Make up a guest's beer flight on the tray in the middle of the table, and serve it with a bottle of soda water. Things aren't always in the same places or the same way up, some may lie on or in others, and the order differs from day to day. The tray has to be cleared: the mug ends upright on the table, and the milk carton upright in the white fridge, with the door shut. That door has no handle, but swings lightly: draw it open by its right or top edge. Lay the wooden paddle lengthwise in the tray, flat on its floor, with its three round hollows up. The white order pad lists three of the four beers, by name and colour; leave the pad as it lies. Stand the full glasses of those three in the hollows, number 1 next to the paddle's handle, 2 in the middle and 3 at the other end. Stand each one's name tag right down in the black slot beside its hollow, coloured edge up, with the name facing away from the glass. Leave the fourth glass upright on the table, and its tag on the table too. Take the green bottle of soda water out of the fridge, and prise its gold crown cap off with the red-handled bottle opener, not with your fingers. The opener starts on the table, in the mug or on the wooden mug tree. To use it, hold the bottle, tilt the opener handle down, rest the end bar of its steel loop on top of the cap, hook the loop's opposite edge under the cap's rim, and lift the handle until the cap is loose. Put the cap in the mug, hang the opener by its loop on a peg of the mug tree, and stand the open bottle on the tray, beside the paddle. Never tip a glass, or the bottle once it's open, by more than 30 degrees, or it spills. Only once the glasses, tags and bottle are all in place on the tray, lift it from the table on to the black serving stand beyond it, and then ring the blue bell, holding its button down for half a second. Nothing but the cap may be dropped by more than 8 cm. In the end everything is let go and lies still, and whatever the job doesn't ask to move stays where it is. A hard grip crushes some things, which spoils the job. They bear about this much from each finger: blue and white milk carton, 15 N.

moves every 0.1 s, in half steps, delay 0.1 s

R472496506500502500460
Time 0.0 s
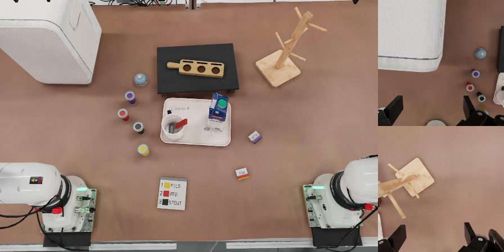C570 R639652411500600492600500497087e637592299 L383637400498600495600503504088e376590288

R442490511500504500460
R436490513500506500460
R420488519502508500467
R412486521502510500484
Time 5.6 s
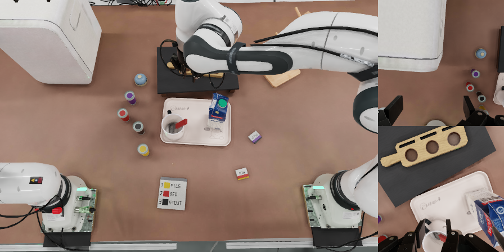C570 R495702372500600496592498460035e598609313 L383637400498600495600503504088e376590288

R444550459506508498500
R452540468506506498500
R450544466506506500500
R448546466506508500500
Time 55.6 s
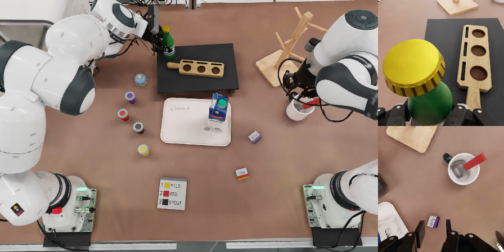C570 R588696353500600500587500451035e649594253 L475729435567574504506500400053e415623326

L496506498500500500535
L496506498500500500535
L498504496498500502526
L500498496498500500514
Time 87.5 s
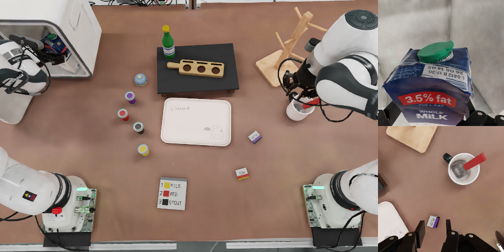C570 R588697353500600500587500451035e649594253 L353721424529559575593500464088e374596307

L502494500
L502494500
L502494500
L500494500
L500494500
L500494500
L498492480
L494490458
L489488436
L489486426
L493484436
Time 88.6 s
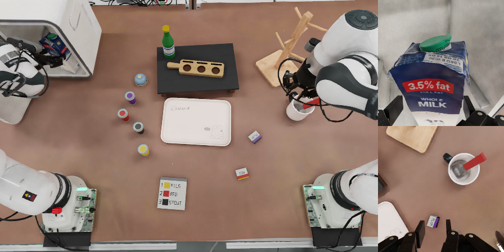C570 R588697353500600500587500451035e649594253 L352721419528559576594500465088e373595304

L495484442
L494486450
L492490456
L490492466
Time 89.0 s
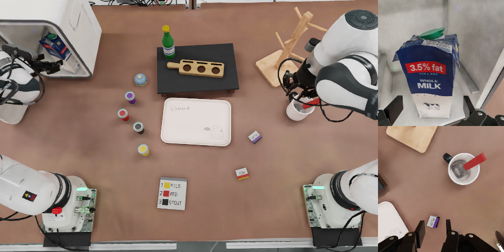C570 R588697353500600500587500451035e649594253 L351720412529558576594499465088e369592297

L490492470
L488494474
L488494474
L488494476
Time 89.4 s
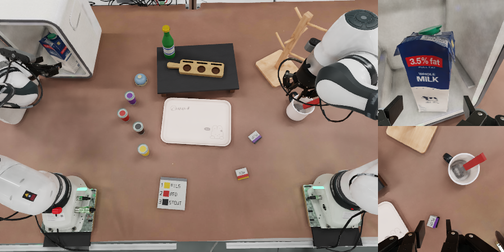C570 R588697353500600500587500451035e649594253 L351719408529558576594499465088e367591293

L488494476
L488492478
L488492482
L488492486
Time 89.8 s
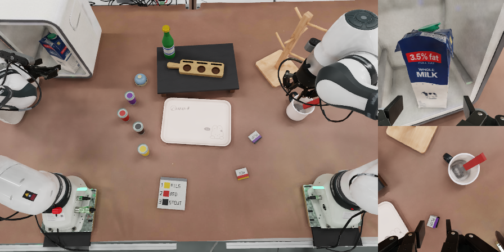C570 R588697353500600500587500451035e649594253 L351719406529558576594499465088e366591291

L490494490
L490496492
L490496494
L488496494
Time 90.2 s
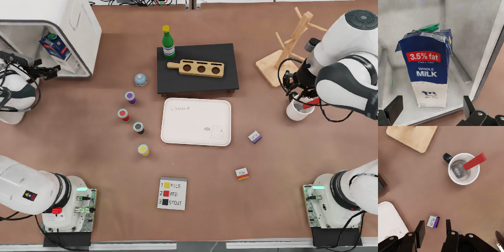C570 R588697353500600500587500451035e649594253 L351719405529558576594499465088e366591290

L490496496
L494496498
hold
L504500500
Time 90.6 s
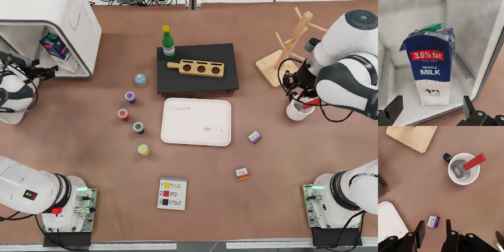C570 R588697353500600500587500451035e649594253 L349718405529558576593501464088e365591289

L506502500
L504502500
hold
hold
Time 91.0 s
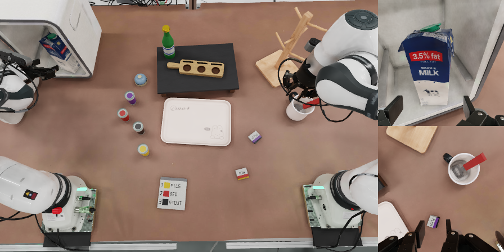C570 R588697353500600500587500451035e649594253 L349718405529559576593500464088e365591289

hold
hold
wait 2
L492472498496498502460
L484440496494496502460
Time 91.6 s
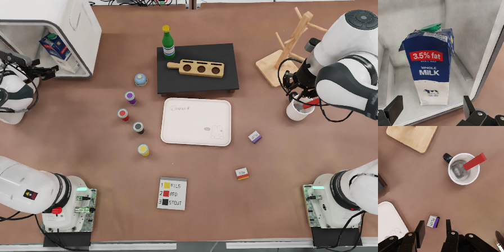C570 R588697353500600500587500451035e649594253 L349718404529559575593500464087e365591288

L474392496492494504460
L466350500492490504460
L462326498492488504460
L460318494494488502460
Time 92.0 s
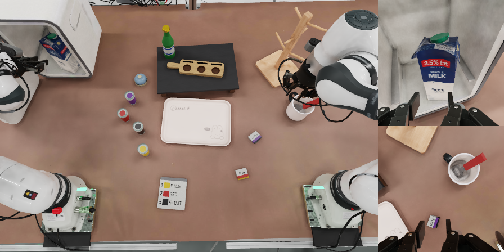C570 R588697353500600500587500451035e649594253 L343703404524567570594500467030e362590274

L458328480490488502471e535510360
L454338470484486504486e569508387
L446346464476484504500e589508415
L442354461472484504500
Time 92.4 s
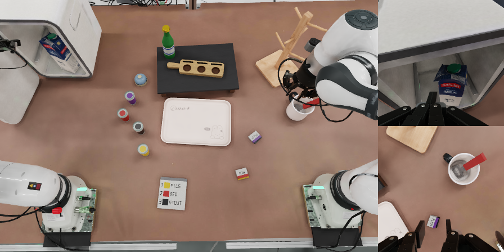C570 R588697353500600500587500451035e649594253 L337677402518571568596501473001e366591257

L436360465470484504500
L434368473468484502500
L428378475464482502500
L422384477460480500500
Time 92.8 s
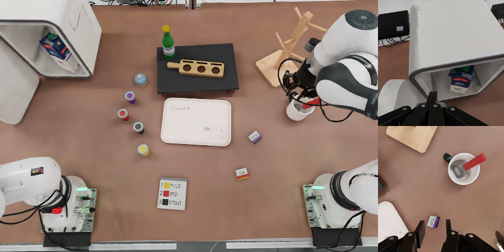C570 R588697353500600500587500451035e649594253 L326654394509581558598503482001e376592250

L412398473456478500500
L402412473452478500500
L400448477450478498500
L402478483450478496500
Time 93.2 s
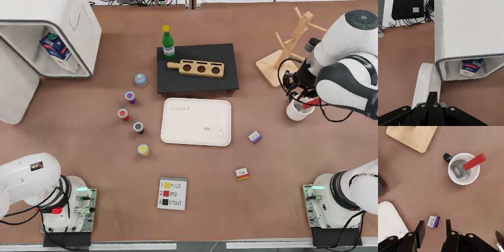C570 R588697353500600500587500451035e649594253 L315638385501590544600503492001e379592253

L420502497458482494500
L428530497460484494500
L432550493460486492500
L436558485462486492500
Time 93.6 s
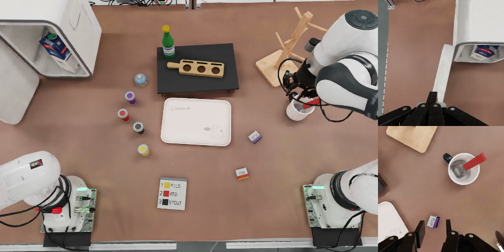C570 R588697353500600500587500451035e649594253 L303636379497597526600503503001e375589263

L444572485466488492500
L450582488468488492500
L456592488470490492500
L470574496478494492500
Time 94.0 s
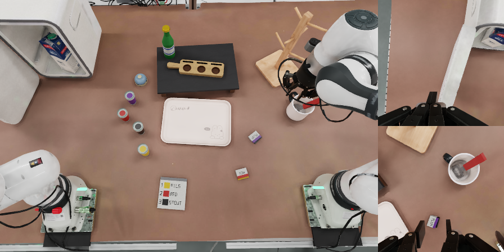C570 R588697353500600500587500451035e649594253 L294644373496599511599503510001e371589271

L478580500482496492500
L482588500484496492500
L490600502488498492500
L496608508492498494500
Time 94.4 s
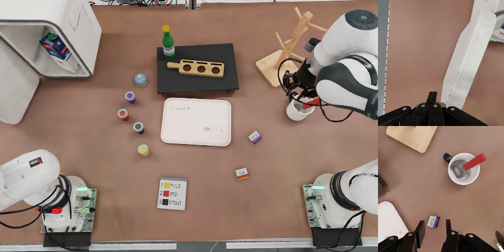C570 R588697353500600500587500451035e649594253 L290655370498600502599502514001e369589275

L526598504494494494500
L554584499496490494500
L580558491496486496500
L600534487498484496500
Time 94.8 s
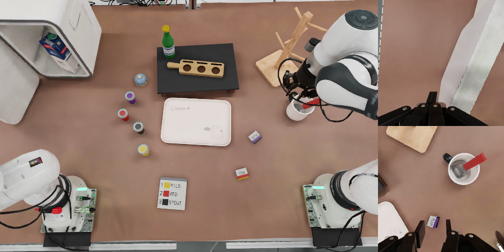C570 R588697353500600500587500451035e649594253 L293667370499600500598501520001e370589274

L598518483500486498500
L606512485500484498500
L610512487500480496500
L600516491500480496500
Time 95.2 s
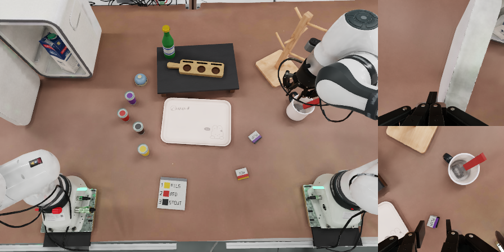C570 R588697353500600500587500451035e649594253 L304667368498600500596502528001e374589268

L604516499498478496500
L608518507498476494500
L600518511498478494500
L606516519500476492500
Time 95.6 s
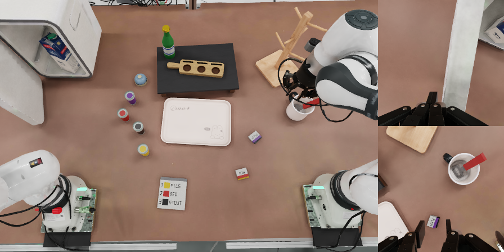C570 R588697353500600500587500451035e649594253 L318667367496600500591504542001e379590262

L610516525500474490500
L604514527500476488500
L608514537500476488500
L610514545500474488500
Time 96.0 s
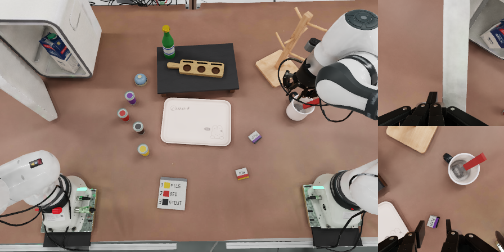C570 R588697353500600500587500451035e649594253 L329667370494600500584505554001e382590261

L602514543500476486500
L601512555500476486500
L597512565500474486500
L587512567498476486500
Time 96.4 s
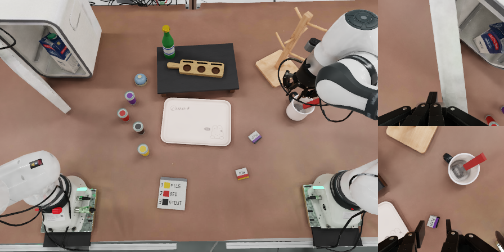C570 R588697353500600500587500451035e649594253 L340667375494600501575504566001e383590262

L585512583498476486500
L579514595498474484500
L571514593498478484500
L563514593498480482500
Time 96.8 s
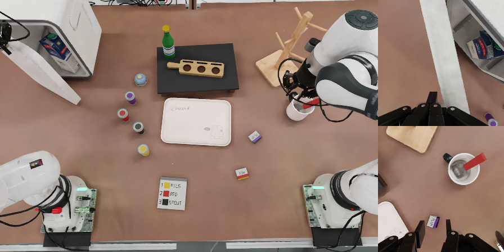C570 R588697353500600500587500451035e649594253 L347667381493600502566504575001e383590265

L555516587496484482500
L549514580496486484500
L543514566496490484500
L541514558496492484500
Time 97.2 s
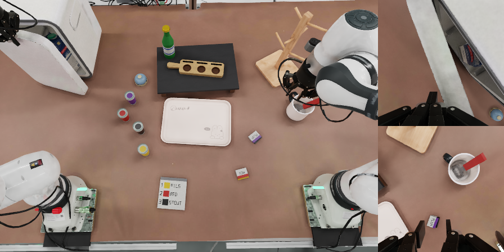C570 R588697353500600500587500451035e649594253 L352667390494600502559502581001e381589272

L538514550496494486500
L536514546496494486500
L536514544496496486500
L534514542496496488500
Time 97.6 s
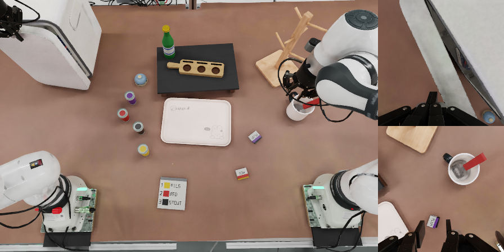C570 R588697353500600500587500451035e649594253 L353667394495600502555501584001e379589275

L534516542496496488500
L534516544494496488500
L532516540494498488500
L528516534494500488500
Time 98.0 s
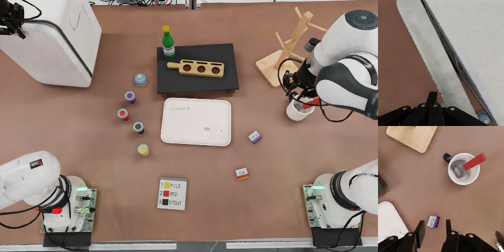C570 R588697353500600500587500451035e649594253 L355667397495600503552500585001e379589277

L526516528494502488500
L524516524494502488500
L524516522494502490500
L524516520494502490500
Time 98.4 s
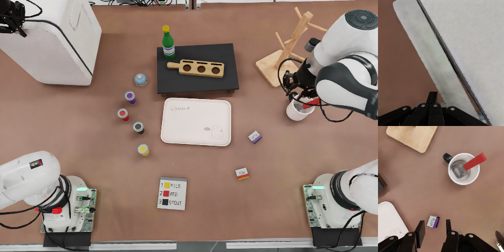C570 R588697353500600500587500451035e649594253 L355667398495600503552500585001e378589279

L524516518494502490500
L518516514494502490500
L510512510496500492500
L508506510500500494500
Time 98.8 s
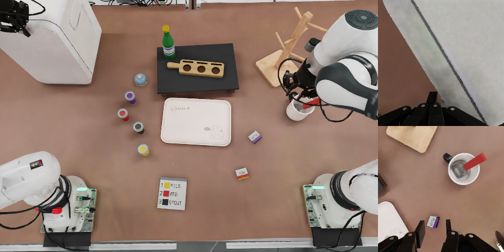C570 R588697353500600500587500451035e649594253 L357668399497600499553502585001e377589281

L506504512
L506504512
L506504512
L506504512
L506502512
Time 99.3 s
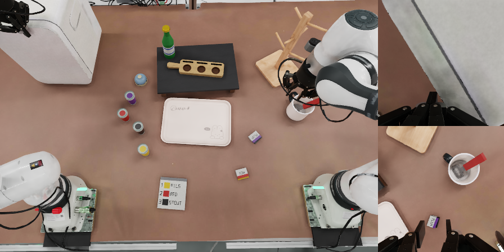C570 R588697353500600500587500451035e649594253 L357669399499600499553502585001e376589282

L506502512
L506502512
R480508516500486500540 L506480500
R460518530500472500540 L506458490
R438528547498456500540 L506434478
